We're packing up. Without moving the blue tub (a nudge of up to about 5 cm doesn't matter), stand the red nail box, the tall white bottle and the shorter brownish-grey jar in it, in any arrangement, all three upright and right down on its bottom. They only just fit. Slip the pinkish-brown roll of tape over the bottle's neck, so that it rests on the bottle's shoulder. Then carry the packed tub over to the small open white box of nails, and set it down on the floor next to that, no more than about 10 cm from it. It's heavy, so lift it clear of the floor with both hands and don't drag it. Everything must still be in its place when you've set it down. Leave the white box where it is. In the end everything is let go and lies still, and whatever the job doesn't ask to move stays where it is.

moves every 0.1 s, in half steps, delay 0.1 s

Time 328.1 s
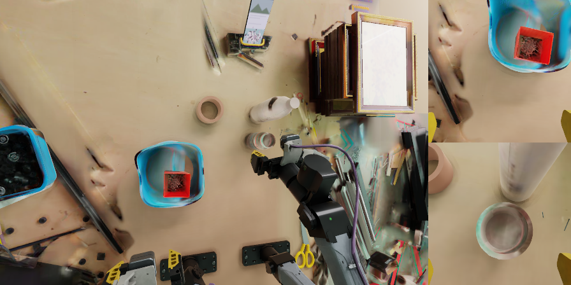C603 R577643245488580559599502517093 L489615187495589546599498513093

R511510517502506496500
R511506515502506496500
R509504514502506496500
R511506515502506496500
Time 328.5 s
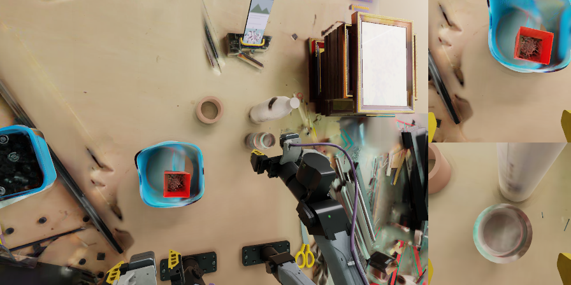C603 R578644245489580558599502516093 L489615187495589546599498513093

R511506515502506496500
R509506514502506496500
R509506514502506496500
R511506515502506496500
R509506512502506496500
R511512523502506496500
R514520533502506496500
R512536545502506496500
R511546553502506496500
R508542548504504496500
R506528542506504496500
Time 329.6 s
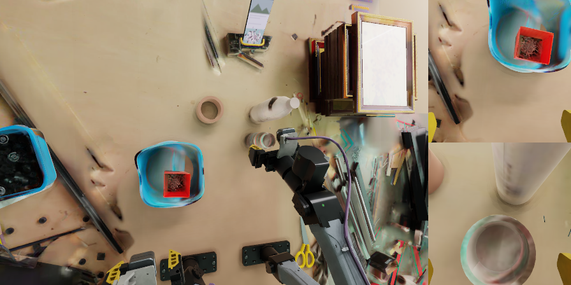C603 R578650249490582557599502515093 L489615187495589546599498513093

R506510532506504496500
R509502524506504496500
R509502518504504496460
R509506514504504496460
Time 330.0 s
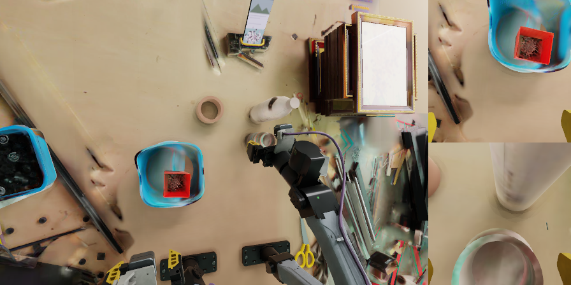C603 R578652252490581558599502515083 L489615187495589546599498513093

R509508514502504496460
R507508512502502496460
R507508512502502496460
R507508512502502496460
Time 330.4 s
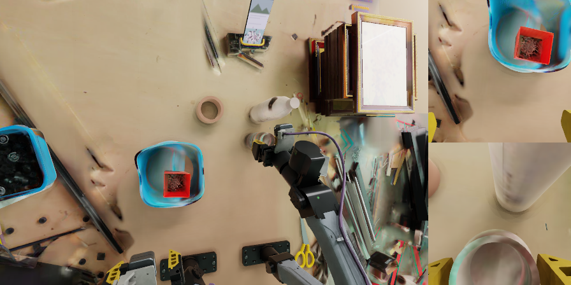C603 R578652252490581558599501515060 L489615187495589546599498513093

R509490512
R507472512
R504430510
R498390508
R466376500506494498490
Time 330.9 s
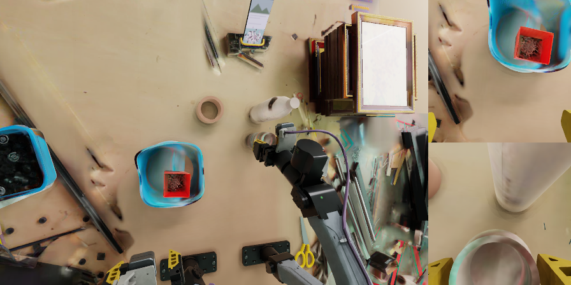C603 R578648253490582557599501515060 L489615187495589546599498513093

R437382487504486498490
R417412472500482498490
R410430466498480498490
R417442468500484498490
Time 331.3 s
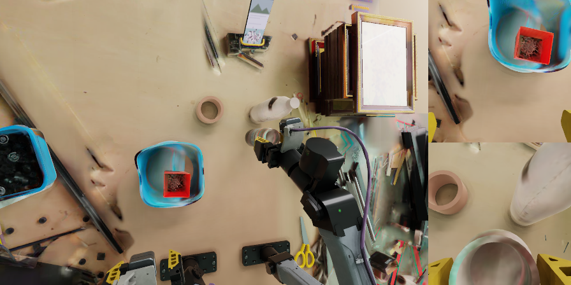C603 R569631253486580558597501523060 L489615187495589546599498513093

R449458480500492498490
R449462485502492498490
R441464487502490498490
R425464486502488498490
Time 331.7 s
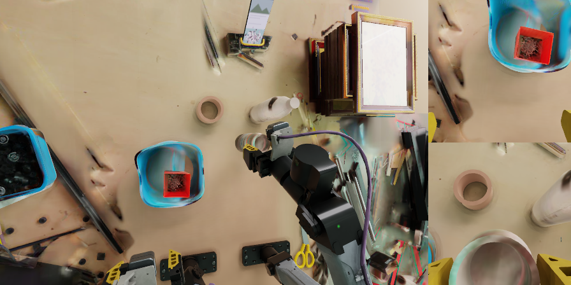C603 R558625250481581556595501531060 L489615187495589546599498513093

R436472491502490500490
R436478489502490500490
R434480489502490498490
R420476488502486498490
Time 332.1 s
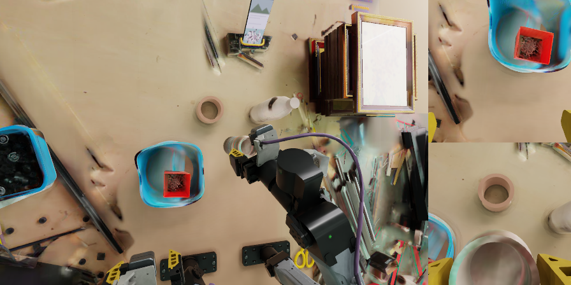C603 R547622247477581554592501539060 L489615187495589546599498513093

R434478491504488500490
R434482489504488500490
R432488489502488500490
R416486490504486500490
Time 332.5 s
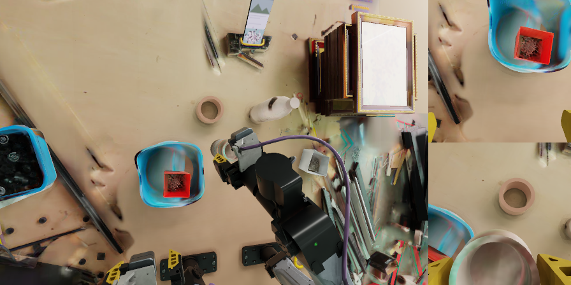C603 R537620245473581552588500547060 L489615187495589546599498513093

R430488491504490500490
R431490487504488500490
R430488489504488500490
R416486490504486502490
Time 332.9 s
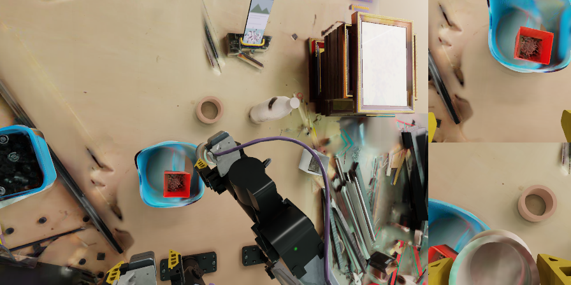C603 R525620243468581549584500554060 L489615187495589546599498513093

R432488491504490502490
R431492487504488500490
R429492485502488500490
R415490486504484500490
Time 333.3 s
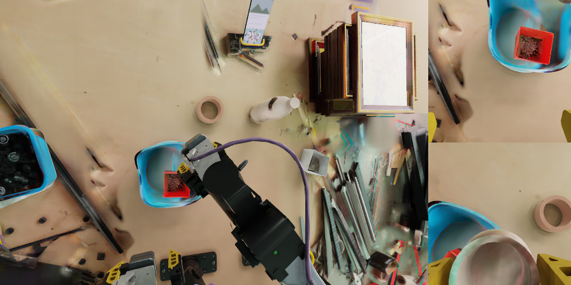C603 R514620241464581546580500560060 L489615187495589546599498513093

R433490487504488500490
R433500483502486500490
R435506485502486500490
R427508486502484500490
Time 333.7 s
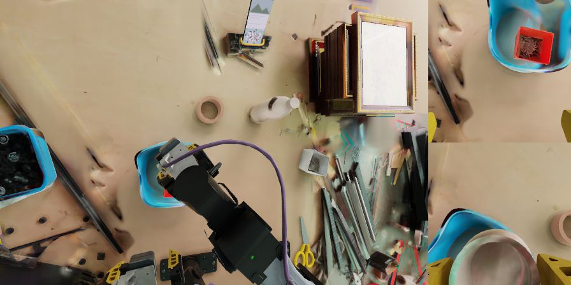C603 R503620240461581544575500566060 L489615187495589546599498513093

R439508485502486500490
R453516484502488500490
R467520486502490500490
R470522493504492500490
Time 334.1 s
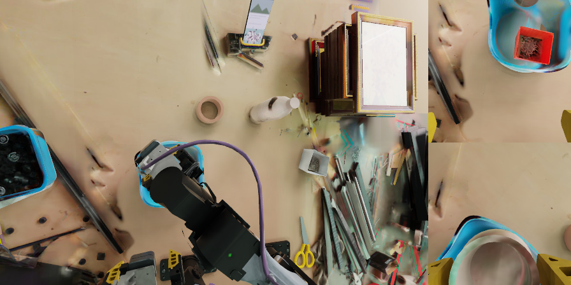C603 R495623238459581542572500570060 L489615187495589546599498513093

R468528494504492502490
R466524494506490502490
R466514496506492504490
R470506499508492506490
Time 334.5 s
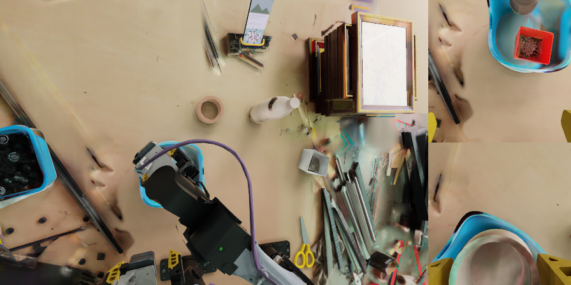C603 R494628237460583540571500571060 L489615187495589546599498513093

R472508501508492506490
R476514499506494504490
R478508497506494506490
R478496499508494506490
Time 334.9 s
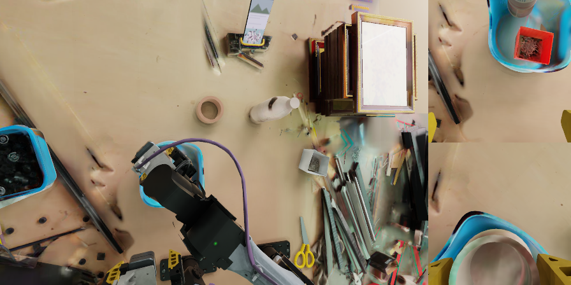C603 R493631237461583539570500571060 L489615187495589546599498513093

R478490497508494508490
R478482497510494508490
R480482497508494508490
R482480495508494506490
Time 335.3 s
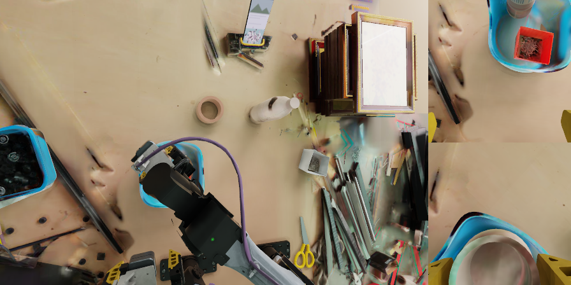C603 R492633238461583539570500571060 L489615187495589546599498513093

R482478495508494506490
R482478495508494506490
R482478495508494506490
R482478495508494506490
R482478495508494506490
R482478495508494506490
R488480497506496506490
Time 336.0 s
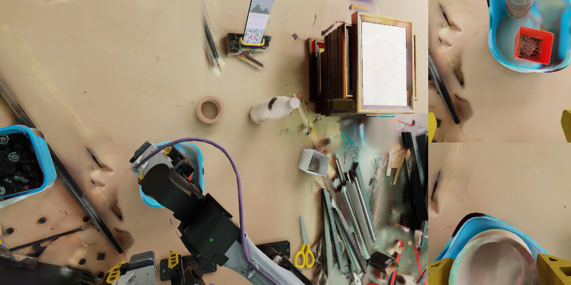C603 R491633237460583539569499572060 L489615187495589546599498513093

R492482500506498506490
R496482502504500506490
R498484502504500506490
R498482502504500506490
R498482502504500506490
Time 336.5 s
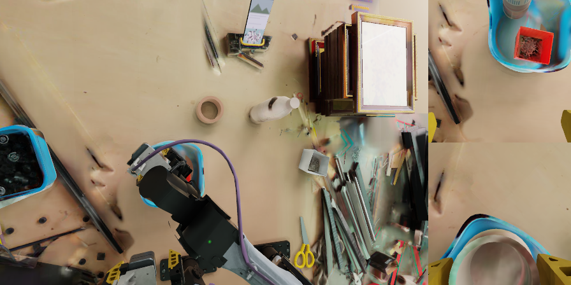C603 R490633237459582539569499573060 L489615187495589546599498513093

R498480502506500506490
R498480502506500506490
R498480504506500506490
R498474504506500506490
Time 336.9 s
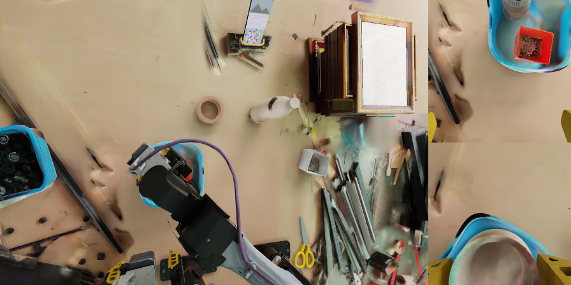C603 R490634237459583539568500573060 L489615187495589546599498513093

R498474504506500506490
R498474504506500506490
R498474504506500506490
R498474502506500506490
R500476502510500508490
R500478502511500513490
R502480502515500517490
R502474502517500519490
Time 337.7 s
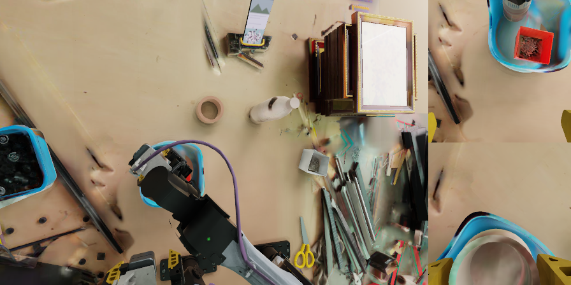C603 R491636236458582539568500573060 L489615187495589546599498513093

R500470504515500517490
R496468506513500515490
R496472508511500513490
R498478508510500510490
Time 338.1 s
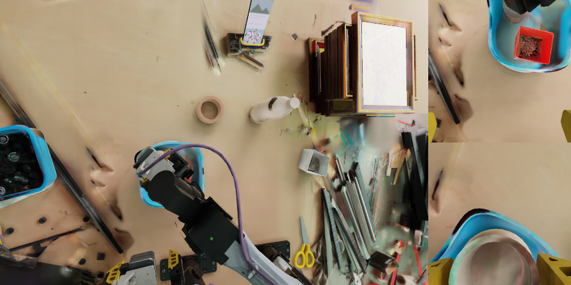C603 R492638235456579542568500573060 L489615187495589546599498513093

R496482508510500510490
R498484508510500510490
R498484506510500510490
R498480506510500510490
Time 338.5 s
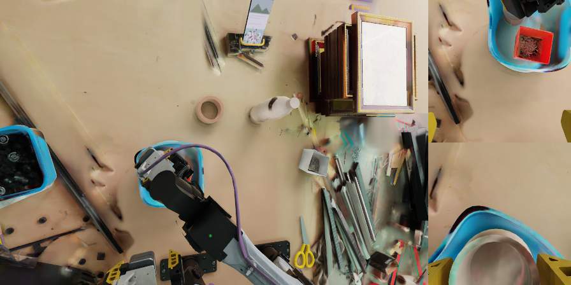C603 R492641235455579542568500573060 L489615187495589546599498513093

R500478506508502510490
R500478506508502510490
R500480506508502508490
R500482506508502508490
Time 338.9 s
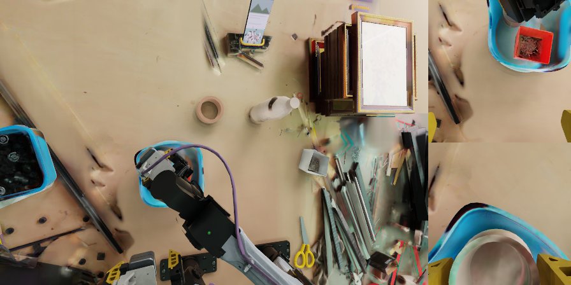C603 R492643235455579542568499573060 L489615187495589546599498513093

R500484506508502508490
R502486506508502508490
R500486506508502508490
R500484506508502508490
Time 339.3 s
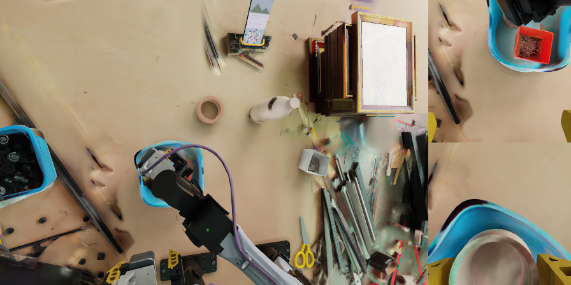C603 R492646235455579542568499573060 L489615187495589546599498513093

R502484506508502508490
R502484506508502508490
R500484506508502508490
R500482506508502508490
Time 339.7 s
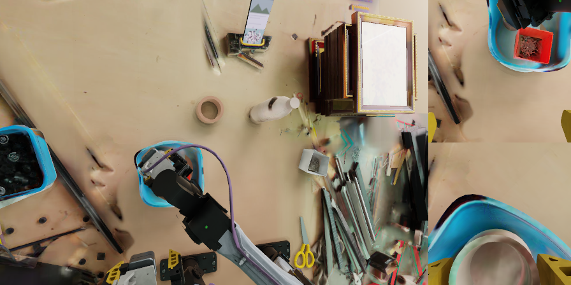C603 R492649235455578542568499573060 L489615187495589546599498513093

R500484506508502508490
R500488506506502508490
R500494506506502506490
R500500506506502506490
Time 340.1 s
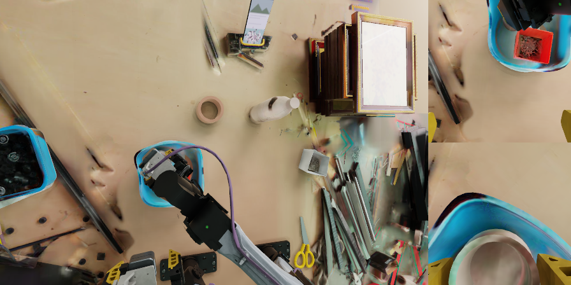C603 R492649235454578543568499573060 L489615187495589546599498513093

R500506506506502506490
R500500500500500500490
hold
hold
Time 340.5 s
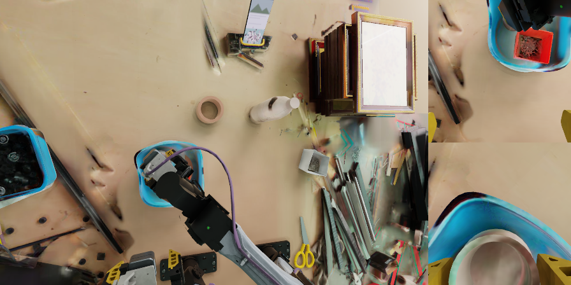C603 R493649235453577544568500573060 L489615187495589546599498513093

hold
R500500500500500500530
R500500500500500500530
R500500500500500500525
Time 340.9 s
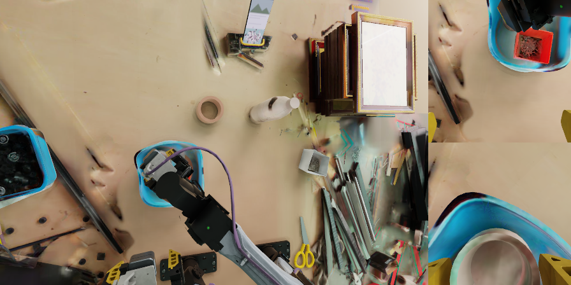C603 R492649235453576544568500573075 L489615187495589546599498513093

R502504498
R504504498
R504506496
R512492491
R519480483
R538460470
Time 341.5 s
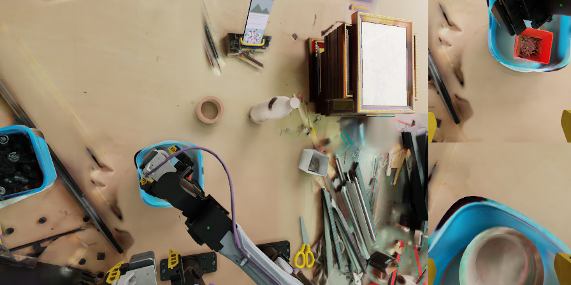C603 R492649235452576545568500573088 L489615187495589546599498513093

R554444457
R556458455494502494500
R576488454489508487495
R592522456483514483495
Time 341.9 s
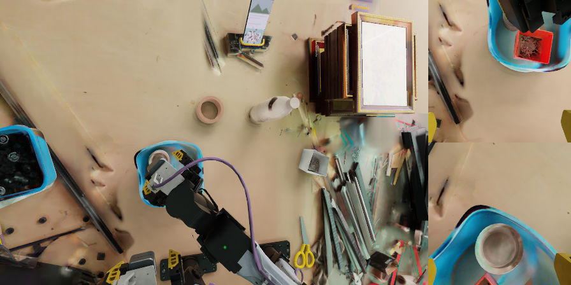C603 R495635232448570549568499573087 L489615187495589546599498513093

R608544455479518479500
R616544462479524481493
R624538472481530483493
R627538478481534483500
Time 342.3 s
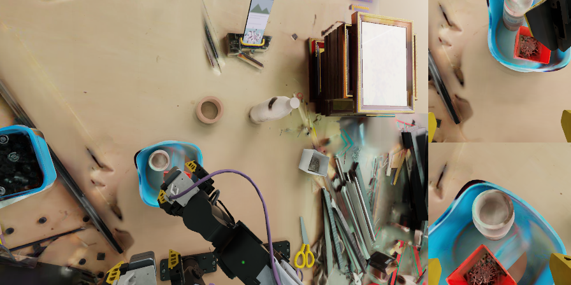C603 R506634226452574547570500571079 L489615187495589546599498513093

R627542476481534481492
R627546474481534481492
R627548472481534481500
R630548470479536483493 L510500508502502500500
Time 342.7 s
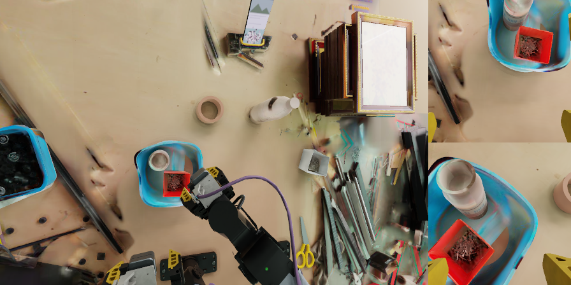C603 R520635224460577550578501562070 L489615187495589546599498513093

R630546470479536483493 L519498517
R628546468479534483500 L527498523504504500500
R628548466479534483493 L542496536508506500500
R626550462477534483493 L554496545510506502500
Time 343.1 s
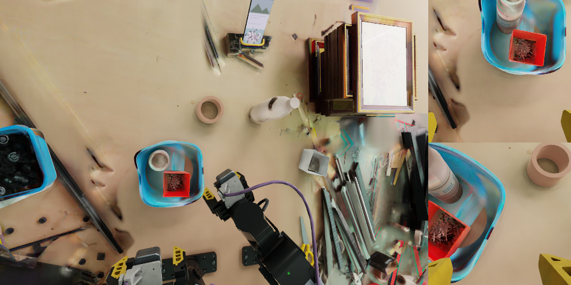C603 R535635222468579551586501552061 L492615189497588547599498510093

R626550460477534483500 L564496553512506503500
R596546465479526485500 L540500536508500502500
R596546465479526485493 L534498538508496502494
R600548463477526487493 L538498544510498502494
